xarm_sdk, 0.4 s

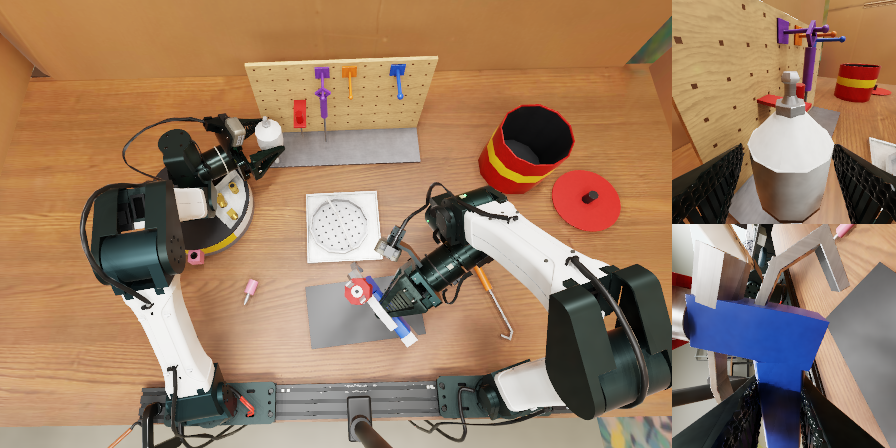R 147 -48 152, -49 78 -39, 45 -16 -88, 28. L 512 162 108, 50 -86 -5, -86 -50 2, 76. Camera 68 26 801, 34 0 -94, -3 -100 -1
right.set_servo_cartesian([147.2, -47.8, 152.3, -113.9, -16.0, 38.8])
right.set_gripper_position(244)
left.set_servo_cartesian([511.8, 161.9, 107.6, 162.7, -86.9, -42.4])
left.set_gripper_position(661)

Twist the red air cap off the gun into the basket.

right.set_servo_cartesian([147.2, -47.6, 152.2, -113.9, -16.0, 38.9])
right.set_gripper_position(0)
left.set_servo_cartesian([491.5, 196.5, 125.9, 192.6, -87.4, -72.2])
left.set_gripper_position(665)
